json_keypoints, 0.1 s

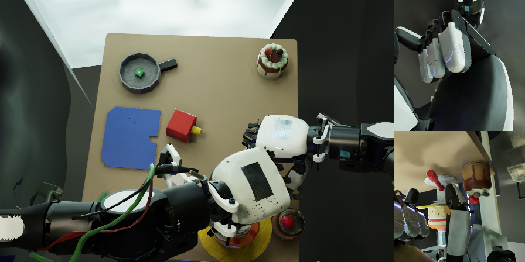R 347 -129 45, -79 43 -44, -48 -88 0, 48, tips 42 110 67, 46 37 74, 22 75 5, 35 74 -9, 46 75 -28. L 257 -76 210, -54 -35 -77, 53 -85 1, 0, tips 40 -86 67, 38 -59 69, 22 -73 14, 36 -74 -2, 50 -73 -16. Camera 174 10 870, 31 -1 -95, 5 -100 3
{"right": {"points": [441.8, -180.5, 97.5, 363.1, -99.3, 44.8, 331.0, -158.8, 44.5], "thumb": [42.4, 109.7, 67.3], "index": [45.8, 37.2, 74.0], "middle": [21.8, 74.6, 5.1], "ring": [35.0, 74.5, -8.8], "little": [46.2, 74.6, -28.1]}, "left": {"points": [321.1, -33.9, 302.6, 262.0, -84.0, 210.4, 251.5, -67.1, 210.1], "thumb": [39.9, -86.4, 67.2], "index": [37.7, -59.5, 68.7], "middle": [21.9, -73.2, 13.8], "ring": [35.5, -74.0, -1.8], "little": [50.4, -73.1, -16.1]}}

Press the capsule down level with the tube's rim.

{"right": {"points": [440.9, -180.7, 91.2, 363.4, -96.4, 39.6, 328.0, -161.6, 39.6], "thumb": [42.4, 109.6, 67.3], "index": [45.8, 37.9, 73.9]}, "left": {"points": [318.1, -34.8, 280.5, 258.4, -84.1, 188.3, 247.8, -67.1, 188.2]}}
